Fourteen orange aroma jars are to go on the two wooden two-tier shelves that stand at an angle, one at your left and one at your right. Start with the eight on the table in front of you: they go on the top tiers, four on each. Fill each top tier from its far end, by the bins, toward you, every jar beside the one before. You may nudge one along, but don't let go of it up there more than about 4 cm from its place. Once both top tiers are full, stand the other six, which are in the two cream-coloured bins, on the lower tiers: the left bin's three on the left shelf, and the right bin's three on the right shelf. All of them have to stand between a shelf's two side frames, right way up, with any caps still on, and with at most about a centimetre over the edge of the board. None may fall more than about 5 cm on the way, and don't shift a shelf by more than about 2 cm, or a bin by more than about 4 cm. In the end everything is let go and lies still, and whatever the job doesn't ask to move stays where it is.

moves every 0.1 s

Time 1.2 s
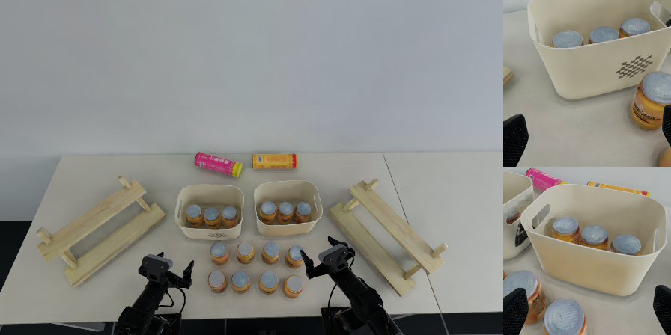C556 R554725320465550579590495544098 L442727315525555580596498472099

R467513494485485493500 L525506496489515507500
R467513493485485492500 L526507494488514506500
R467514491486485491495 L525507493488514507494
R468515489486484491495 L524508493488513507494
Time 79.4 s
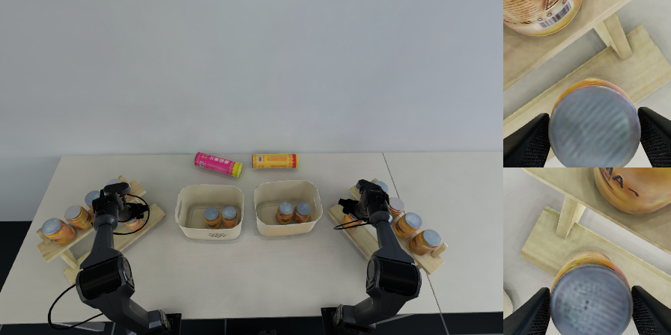C556 R600739353512597521589499455062 L391738355491596527597502525063

R506516502 L496513504
R506516501 L496513504
R505513500 L497511503
R505511500 L497509502
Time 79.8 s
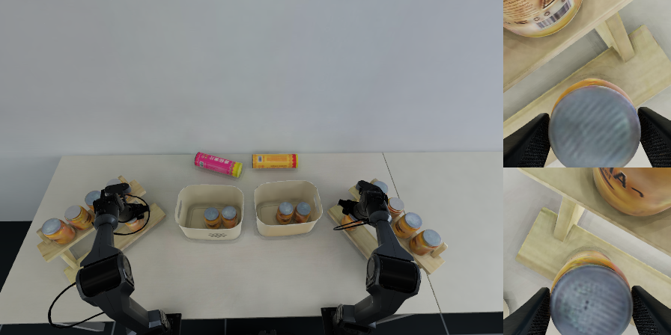C556 R601742353512597521589499455062 L391739356491596527597502525063

R504509500 L497507502
R504508500 L497507502
R504508500 L498507502
R504508499 L498506502
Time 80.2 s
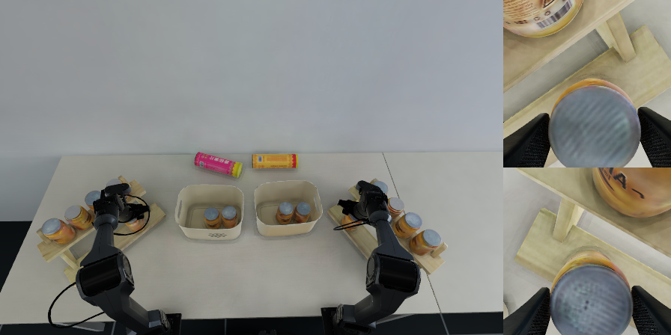C556 R601742353512597521589498455062 L391740356491596527597502525063

R503507499 L498505501
R502504499 L499503501
hold
hold
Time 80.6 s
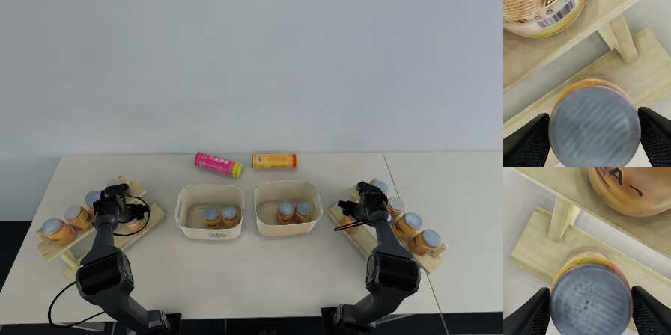C556 R602744353513597521589498455062 L390741356491596528597501526063

hold
hold
R500500500500500500514 L500500500500501500514
R500500500500500500513 L500500500500501500512
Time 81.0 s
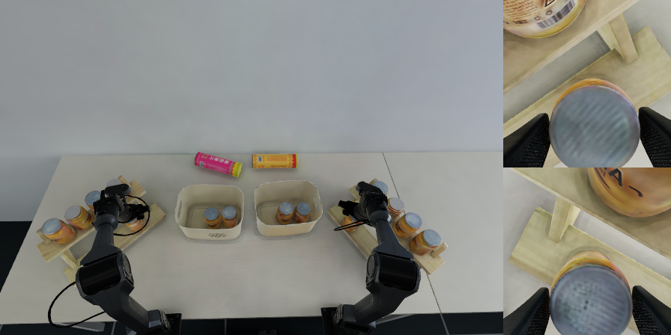C556 R602744353513597521589498455068 L390741357491596528597501526068

R500500500500500500510 L500500500500501500509
hold
hold
hold
R499493498 L501487497
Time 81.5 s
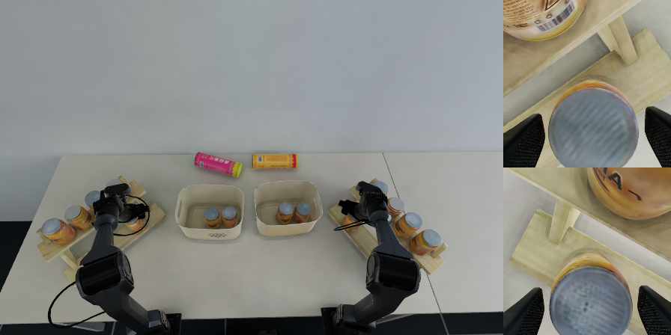C556 R602744353513597521589498455073 L390741357491596528597501525073

R498486497 L501474495
R497474495 L507462493499502500500
R496465495 L512456493500505500500
R492463495500502501500 L522461494500511500500
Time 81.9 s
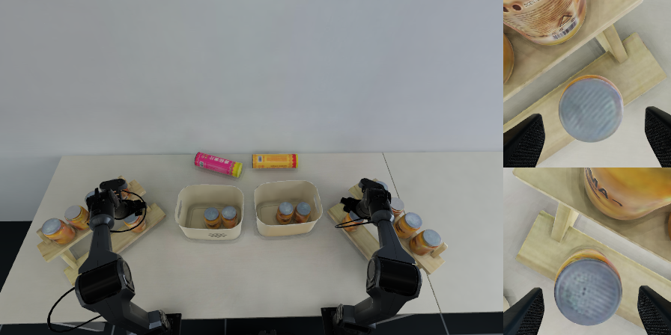C556 R602736352513597521589498454073 L392729355492595529597501523073

R488464496499503501500 L532469497499517500500
R482470498499505502500 L540477500499522500508
R478474499498507502500 L544483501499524500508
R476479501500509502505 L545487501500525500507
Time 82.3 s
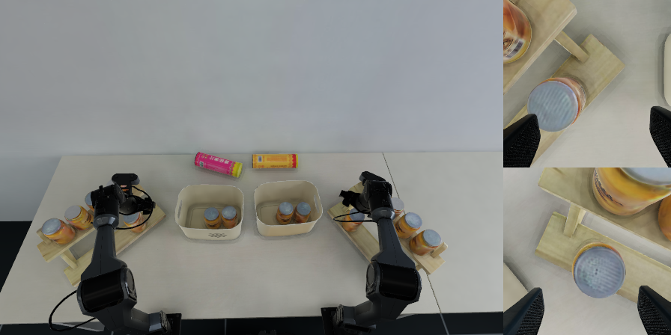C556 R597726353513597520586499449074 L404722357499595530600501500081

R474482502501510501505 L545490502500525500500
R473486504503511501505 L545493502501525500500
R472488505504511501500 L545494502501525500500
R471491506504512502500 L545496503501525499500
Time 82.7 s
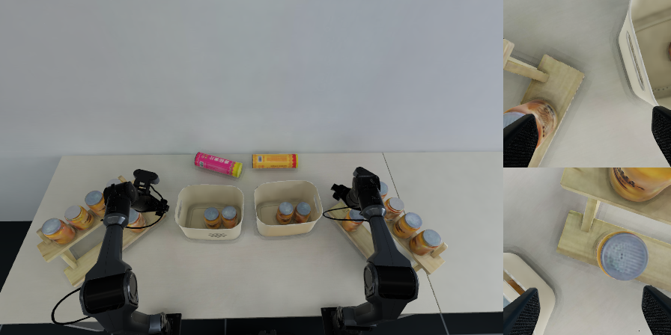C556 R589722355515597521579501439080 L419720359507595531596502473083

R471493506505513503500 L546498502500525499500
R471496507504513504500 L546500503500525500500
R471499507503513504500 L545502503500525500500
R471502508502512504500 L545506503499525500500
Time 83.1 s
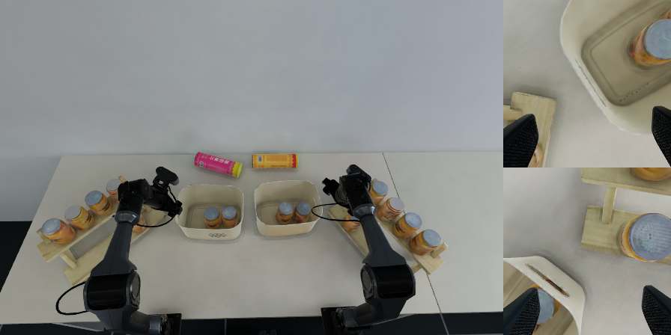C556 R579721359515596525569508428080 L434719361515594529585503447083

R471506507501512505500 L545507503499526499500
R472509507500512505500 L545509503499526499500
R472510507500512505500 L545509503499525499500
R473512507499511505500 L545511502499525500500
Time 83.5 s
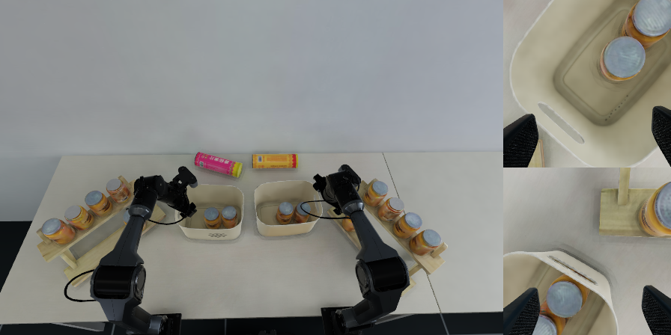C556 R570723362513596525558513420080 L449721363524594525567503426083

R474513507499511505500 L545512502499525500500
R475515507498510505500 L544514502499525499500
R474517506497510505500 L544515502499525499500
R475520506496509505500 L543517501499525499500
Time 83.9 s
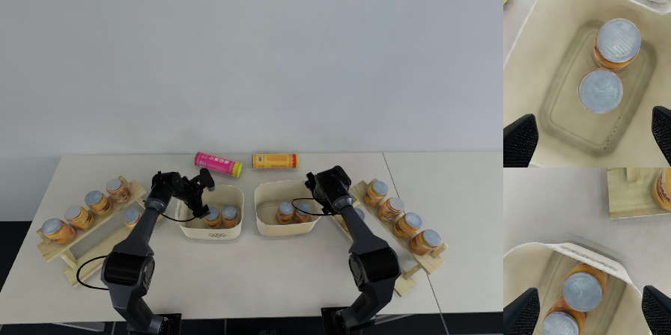C556 R563727365511597522548514413080 L463726365530594518544503410083

R476521505495509504500 L542518501499524500500
R483516502496506503500 L529513499499517500500
R486514500496505502500 L525513498498514500500
R488513499496504502500 L522514498498513500500
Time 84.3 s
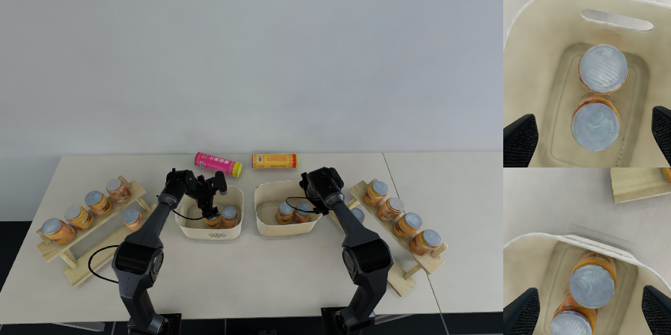C556 R559732367510598519541513410080 L474730366533593513526504404083

R488513499496503502500 L522514498498512500500
R489512499496502502500 L519514498498511500500
R491511499497502501500 L516512498498509500500
R492509498497501501500 L514511498498507500500
